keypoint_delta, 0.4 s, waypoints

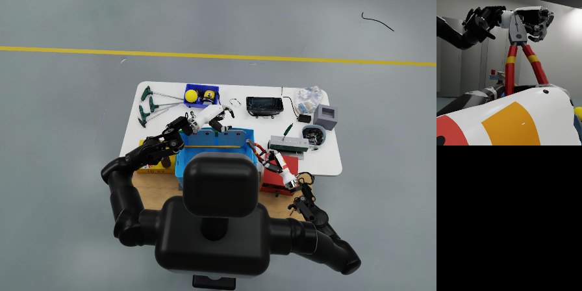R 186 988 515, -92 -32 21, 25 -9 96, 11, tips -40 132 182, -44 168 202, -47 126 145, -65 132 133, -87 137 128. L 67 866 608, 91 40 -10, 26 -35 90, 33, tips 36 104 197, 39 172 208, 41 119 149, 61 124 139, 84 127 136. Camera 1284, 1 87 50, 100 -2 0

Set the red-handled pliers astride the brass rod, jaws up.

R478494551513469500507471479t500500500i500500500l500500500 L531511499509465516515470495t500499500i500501500
